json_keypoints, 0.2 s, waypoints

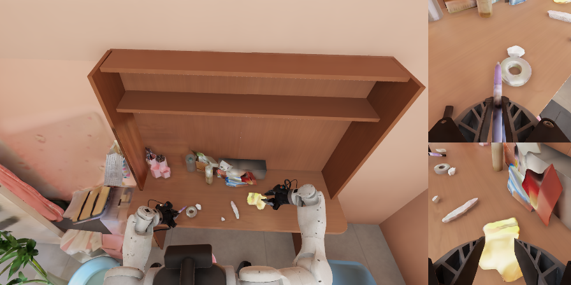R 471 -354 94, 37 66 -66, 87 -49 0, 36. L 411 123 46, 46 -49 -74, -73 -69 1, 9. Camera -119 -59 1170, 68 -2 -73, -2 -100 1
{"right": {"points": [426.4, -432.7, 172.5, 446.4, -340.1, 93.8, 494.8, -367.5, 93.5]}, "left": {"points": [355.9, 181.9, 135.2, 400.3, 112.8, 46.4, 421.7, 133.1, 46.2]}}

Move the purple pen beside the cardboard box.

{"right": {"points": [425.9, -436.3, 174.2, 446.2, -345.0, 94.0, 494.0, -372.3, 94.0]}, "left": {"points": [355.9, 181.8, 135.2, 403.8, 116.1, 46.4, 418.3, 129.8, 46.3]}}
